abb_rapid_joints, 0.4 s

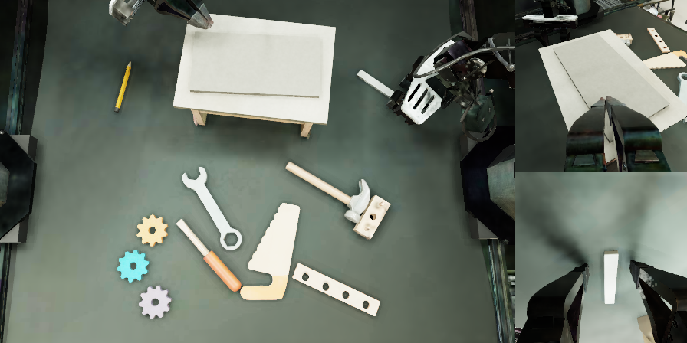R joints -44 -6 60 4 23 170, 175 -279 13, 14 18 -97, -80 60 0, 42. L joints 54 19 13 108 -76 -62, 219 61 187, -50 -78 -38, -85 53 1, 0. Camera -113 -10 711, 20 -1 -98, -1 -100 1
T_ROB_R: MoveAbsJ [-43.6,-6.1,60.0,4.4,22.5,169.9], vmax, fine, tool0;
T_ROB_R: g_MoveTo 42.1;
T_ROB_L: MoveAbsJ [53.9,18.7,13.1,107.9,-75.7,-62.2], vmax, fine, tool0;
T_ROB_L: g_MoveTo 0.0;

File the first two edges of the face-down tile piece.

T_ROB_R: MoveAbsJ [-43.6,-6.2,60.1,4.4,22.6,169.8], vmax, fine, tool0;
T_ROB_R: g_MoveTo 36.8;
